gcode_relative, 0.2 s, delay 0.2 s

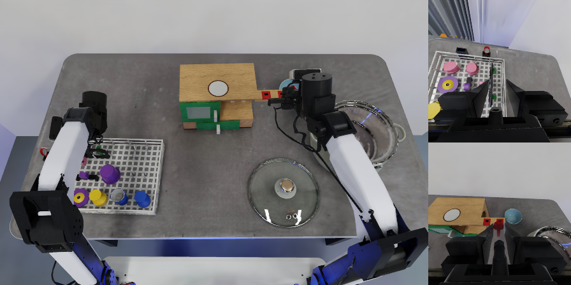R 483 -216 282, 81 5 -58, 5 -100 -1, 21. L 407 421 151, 21 62 -76, 97 -3 24, 38. Camera -4 8 915, 46 -1 -89, 0 -100 1

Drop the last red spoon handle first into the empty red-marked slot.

T1 G91 G1 X0.6 Y0.1 Z0.3 A0.0 B0.0 C0.0 S0.0
T2 G91 G1 X-6.9 Y15.5 Z-3.6 A1.9 B3.3 C0.5 S38.4
